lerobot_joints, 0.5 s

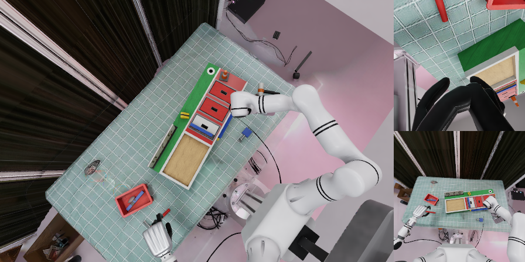R joints 61 -89 38 -61 77 103 21, 335 -406 75, 63 -53 -56, -77 -54 -35, 22, tips -22 92 120, -43 109 148, -31 77 82, -45 76 74, -65 69 67. L joints -5 -60 -17 -111 95 52 17, 322 277 164, 7 -60 -80, 92 -27 29, 28, tips 19 95 118, 46 117 144, 39 79 96, 49 70 65, 58 73 48. Camera 351 26 1123, 10 -11 -99, -77 -63 -1
{"right_j1.pos": 60.7, "right_j2.pos": -89.2, "right_j3.pos": 38.2, "right_j4.pos": -60.7, "right_j5.pos": 77.1, "right_j6.pos": 103.0, "right_j7.pos": 21.0, "right_grip.pos": 21, "right_thumb_x.pos": -21.9, "right_thumb_y.pos": 92.2, "right_thumb_z.pos": 120.1, "right_index_x.pos": -42.5, "right_index_y.pos": 109.2, "right_index_z.pos": 148.4, "right_middle_x.pos": -30.6, "right_middle_y.pos": 76.6, "right_middle_z.pos": 82.2, "right_ring_x.pos": -44.6, "right_ring_y.pos": 76.2, "right_ring_z.pos": 73.8, "right_little_x.pos": -64.6, "right_little_y.pos": 69.5, "right_little_z.pos": 67.2, "left_j1.pos": -4.8, "left_j2.pos": -60.2, "left_j3.pos": -16.9, "left_j4.pos": -111.3, "left_j5.pos": 94.8, "left_j6.pos": 51.7, "left_j7.pos": 17.3, "left_grip.pos": 28, "left_thumb_x.pos": 19.2, "left_thumb_y.pos": 95.3, "left_thumb_z.pos": 117.5, "left_index_x.pos": 45.9, "left_index_y.pos": 117.3, "left_index_z.pos": 143.6, "left_middle_x.pos": 39.4, "left_middle_y.pos": 79.5, "left_middle_z.pos": 95.5, "left_ring_x.pos": 49.3, "left_ring_y.pos": 69.5, "left_ring_z.pos": 65.0, "left_little_x.pos": 58.3, "left_little_y.pos": 73.2, "left_little_z.pos": 48.3}

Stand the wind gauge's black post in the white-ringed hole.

{"right_j1.pos": 61.8, "right_j2.pos": -74.6, "right_j3.pos": 49.6, "right_j4.pos": -64.7, "right_j5.pos": 81.0, "right_j6.pos": 100.4, "right_j7.pos": 27.7, "right_grip.pos": 0, "right_thumb_x.pos": -21.9, "right_thumb_y.pos": 92.2, "right_thumb_z.pos": 120.1, "right_index_x.pos": -42.5, "right_index_y.pos": 109.1, "right_index_z.pos": 148.4, "right_middle_x.pos": -30.6, "right_middle_y.pos": 76.6, "right_middle_z.pos": 82.2, "right_ring_x.pos": -44.6, "right_ring_y.pos": 76.2, "right_ring_z.pos": 73.8, "right_little_x.pos": -64.5, "right_little_y.pos": 69.5, "right_little_z.pos": 67.1, "left_j1.pos": -4.8, "left_j2.pos": -60.2, "left_j3.pos": -16.9, "left_j4.pos": -111.3, "left_j5.pos": 94.8, "left_j6.pos": 51.7, "left_j7.pos": 17.3, "left_grip.pos": 34, "left_thumb_x.pos": 19.1, "left_thumb_y.pos": 95.4, "left_thumb_z.pos": 117.3, "left_index_x.pos": 45.9, "left_index_y.pos": 117.2, "left_index_z.pos": 143.6, "left_middle_x.pos": 39.4, "left_middle_y.pos": 79.5, "left_middle_z.pos": 95.5, "left_ring_x.pos": 49.1, "left_ring_y.pos": 69.5, "left_ring_z.pos": 64.8, "left_little_x.pos": 58.3, "left_little_y.pos": 73.3, "left_little_z.pos": 48.3}
